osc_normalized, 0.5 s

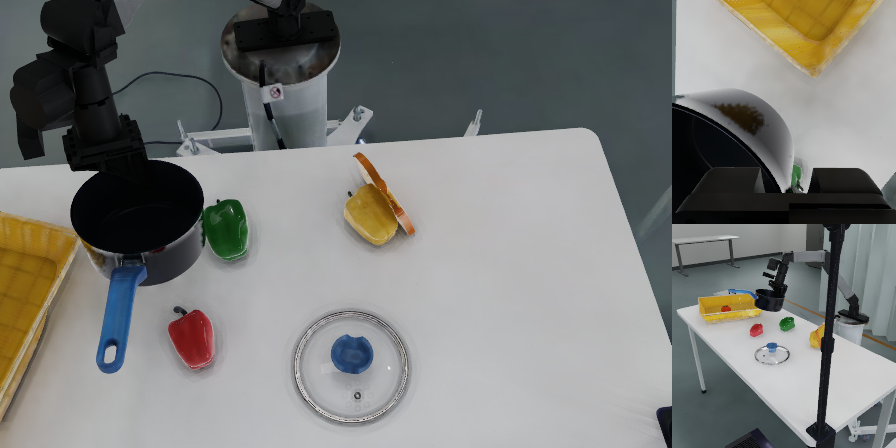R 406 -255 153, 40 -2 -91, -89 -22 -39, 10. Camera 973 -88 971, -48 10 -87, 18 98 1

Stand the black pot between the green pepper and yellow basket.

[-0.063, -0.203, -0.071, -0.001, 0.011, 0.022, 1.00]
